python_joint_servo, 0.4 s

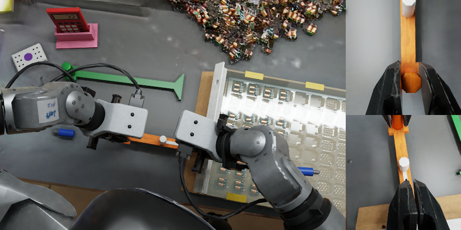R joints -52 -30 51 -18 20 48 49, 202 54 72, -15 68 -72, 98 19 -2, 3. L joints -15 98 -31 -42 -47 34 -26, 168 150 57, 13 -44 -89, -96 -29 1, 18. Camera 100 17 724, 20 11 -97, 47 -88 0
right.servo_j([-0.905, -0.531, 0.887, -0.306, 0.348, 0.835, 0.854])
right.gripper.move(0.003)
left.servo_j([-0.253, 1.709, -0.549, -0.738, -0.820, 0.602, -0.445])
left.gripper.move(0.018)

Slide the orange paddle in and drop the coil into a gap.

right.servo_j([-0.903, -0.520, 0.900, -0.311, 0.344, 0.828, 0.852])
left.gripper.move(0.000)
